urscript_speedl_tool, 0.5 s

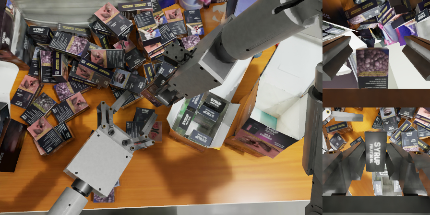R 22 471 177, -33 94 10, 55 11 83, 25. L -35 556 164, 46 31 83, -76 -34 55, 67. Camera 728, 2 96 28, 100 -2 0

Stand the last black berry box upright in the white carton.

speedl(in_tool([-0.058, 0.011, 0.003, -0.05, -0.17, -0.07]), a=5) # right
rq_move(194) # right
speedl(in_tool([-0.007, 0.003, -0.007, 0.00, 0.00, 0.00]), a=5) # left
rq_move(23) # left
